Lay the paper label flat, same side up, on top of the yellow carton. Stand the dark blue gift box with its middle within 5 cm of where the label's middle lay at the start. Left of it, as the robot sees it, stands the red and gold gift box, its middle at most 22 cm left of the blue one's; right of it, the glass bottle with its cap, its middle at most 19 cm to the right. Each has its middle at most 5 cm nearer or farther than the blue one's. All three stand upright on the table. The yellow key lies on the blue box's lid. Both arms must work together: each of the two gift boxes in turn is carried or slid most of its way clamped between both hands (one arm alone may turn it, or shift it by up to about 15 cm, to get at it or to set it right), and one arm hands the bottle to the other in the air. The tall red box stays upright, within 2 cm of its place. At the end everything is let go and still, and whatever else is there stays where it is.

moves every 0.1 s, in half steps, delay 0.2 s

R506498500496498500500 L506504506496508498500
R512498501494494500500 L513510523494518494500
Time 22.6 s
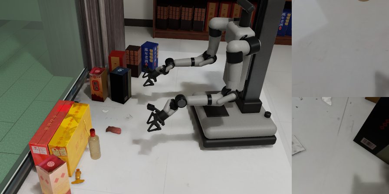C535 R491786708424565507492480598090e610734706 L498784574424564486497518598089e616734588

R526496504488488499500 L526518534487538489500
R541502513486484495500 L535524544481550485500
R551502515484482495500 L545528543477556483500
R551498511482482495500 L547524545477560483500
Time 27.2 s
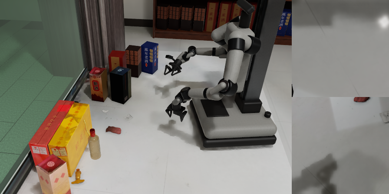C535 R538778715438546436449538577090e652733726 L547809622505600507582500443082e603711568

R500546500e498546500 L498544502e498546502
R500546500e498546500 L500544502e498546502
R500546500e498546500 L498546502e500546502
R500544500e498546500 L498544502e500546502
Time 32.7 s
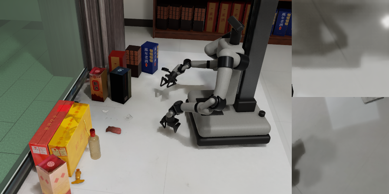C535 R531805721437547438451538578090e645759729 L538836628505600507581500442082e593738573

B518491495
B518491496
B517490496
B517490496
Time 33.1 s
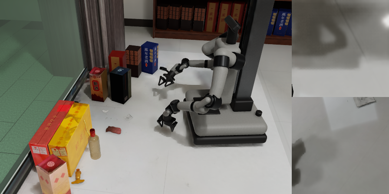C535 R527805724437547438452538579090e641759731 L533836631505600507581500441082e588738575

B517491496
B517491495
B517491495
B517491496
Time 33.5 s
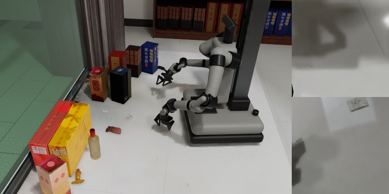C535 R523805727436547439453538579090e637759734 L528836634505600507580500440082e582738578

B517491496
B517491496
B517491495
B518491495
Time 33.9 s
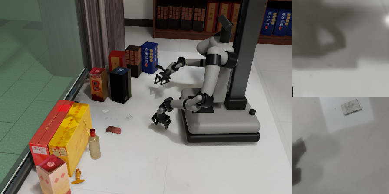C535 R519805730435547440453538580090e634759735 L523836637506600507579500439082e577738581

B518491496
B518491496
B517491496
B517491495
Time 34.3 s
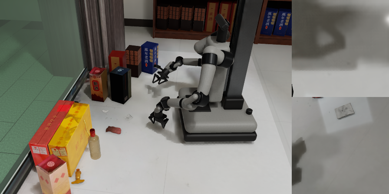C535 R515805733435547440454538580090e630759737 L519836640506600507579500438082e572738583

B517491495
B517491495
B517491496
B517491496
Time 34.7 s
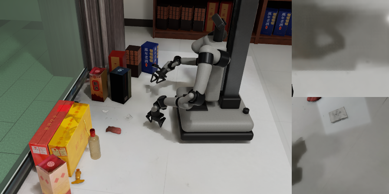C535 R512805737434547441455538581090e626759739 L514836643506600507578500438082e567738586

B517491496
B517491495
B517491495
B518491495
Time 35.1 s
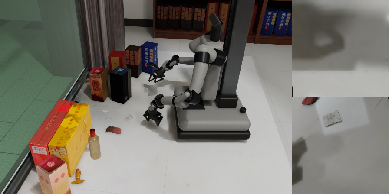C535 R507805740434547442456538581090e622759742 L509836647506600506578500437082e561738589

B518491496
B518491496
B517490496
B517490496
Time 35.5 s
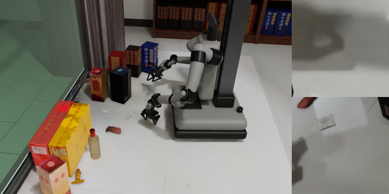C535 R504805743433547442456538581090e618759744 L504836650506600506577500436082e555738592

B517491495
B517491495
B517491495
B517491496
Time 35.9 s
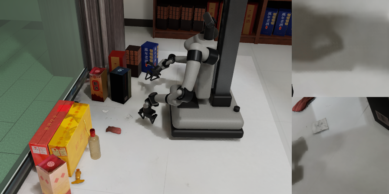C535 R500805747433547443457538582090e614759746 L500836654506600506576500435082e550738595

B517491496
B518491496
B518491495
B518491495
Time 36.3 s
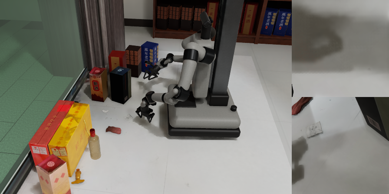C535 R496805750432547444458538582090e611759749 L495836657506600506576500435082e545738598

B517491495
B517491495
B517491496
B517491496
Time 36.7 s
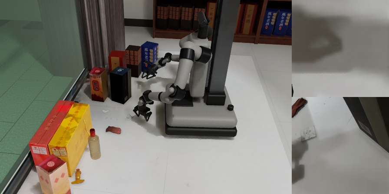C535 R493805754431547444459538583090e607759751 L490836661506600506575500434082e540738600

B518491496
B518491496
B518491495
B517491495
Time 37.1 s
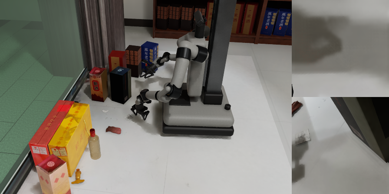C535 R489805757431547445460538583090e603759753 L486836664506600506574500433082e535738603

B517491495
B517491496
B517491496
B517491496
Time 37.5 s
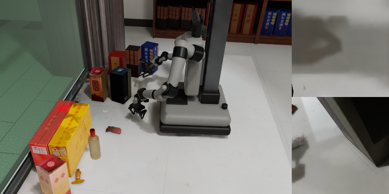C535 R486805761430547446460538584090e600759755 L481836667506600506574500432082e530738606

B517491496
B517491495
B518491495
B518491495
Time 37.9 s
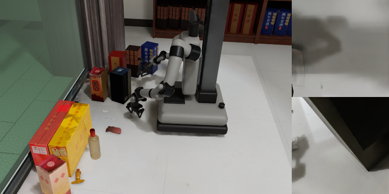C535 R482805764430547446461538584090e596759758 L477836671506600506573500432082e525738610

B518491495
B517491496
B517491496
B517491496
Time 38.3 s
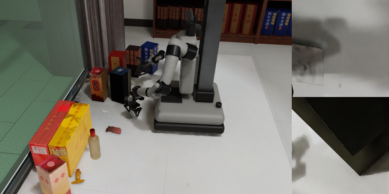C535 R478805768429547447462538584090e593759760 L473836675506600506572500431082e520738613

B517491496
B518491495
B518491495
B518491495
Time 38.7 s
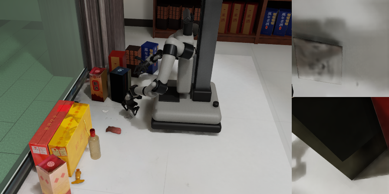C535 R475805771429547447463538585090e590759762 L469836678506600506572500430082e516738615

B517491496
B513493497
B508495498
hold
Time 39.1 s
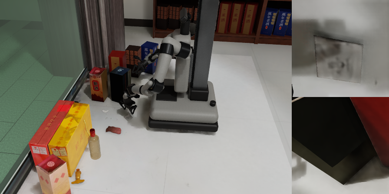C535 R472805775428547448464538585090e586759765 L464836682506600506571500430082e511738619

hold
hold
hold
L500508500
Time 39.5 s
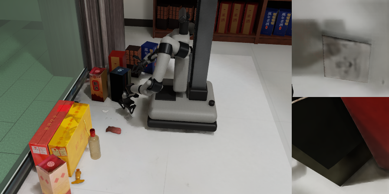C535 R471805776428547448464538585090e585759766 L463836682506600506571500430082e509738620

L500514498
L500516500
L500516502
L500516502
L500518502500502500500
L500514502
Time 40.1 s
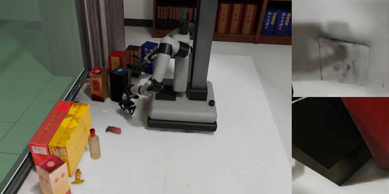C535 R471805776428547448464538585090e585759766 L463839682506600506571499430082e509739621

L500512504
L498514504
L500518502
L500514502
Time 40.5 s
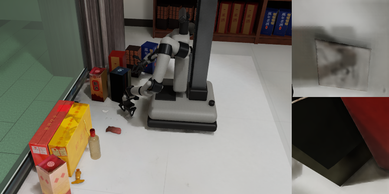C535 R471805776428547448464538585090e585759766 L463841681507600505571499429082e509740622

L500512504
L498514502
L500516502
L500514504
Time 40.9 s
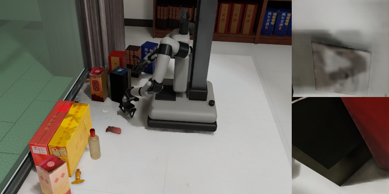C535 R471805776428547448464538585090e585759766 L463844681507600505571499429082e510741623

L500514504
L498514504
L500518504
L500514504
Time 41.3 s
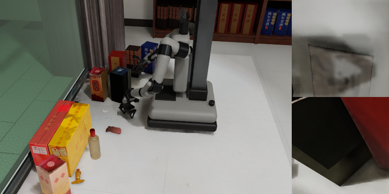C535 R471805776428547448464538585090e585759766 L464846681507600505571499429082e510742624

L500514504
L498514504
L498512504
L500508504
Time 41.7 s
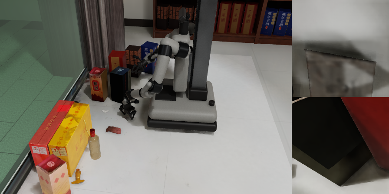C535 R471805776428547448464538585090e585759766 L464849680507600505571499429082e510743626

L499508506
L500508504
L500500500
hold
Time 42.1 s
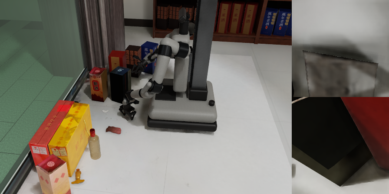C535 R471805775428547448464538585090e585759766 L464849681507600505571499429081e510744626

hold
hold
L498502498
L498504498
